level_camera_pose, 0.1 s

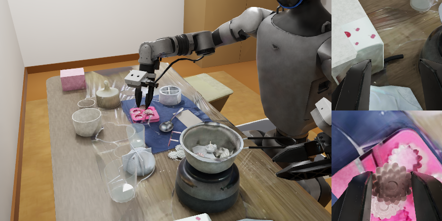R -74 448 821, -13 94 -31, -92 1 40, 24. L 182 304 358, -89 43 15, 16 -2 99, 31. Camera 505, 0 50 87, 100 0 0
R481612455487594469408501540024 L546576340411543515516498599031

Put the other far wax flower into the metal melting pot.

R484604448490590458405504532000 L545576339411542515516498599032
